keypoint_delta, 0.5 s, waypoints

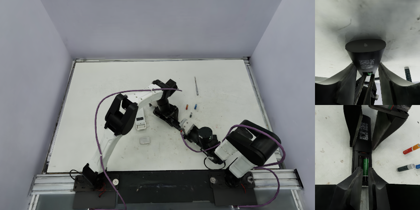R 119 923 429, -61 34 71, 62 -35 70, 8. L 68 936 474, 21 96 -16, 65 -1 76, 40. Camera 950, -1 85 52, 100 2 0

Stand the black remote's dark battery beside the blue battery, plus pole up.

R498495503504490507494496496 L501505498483502491503500513
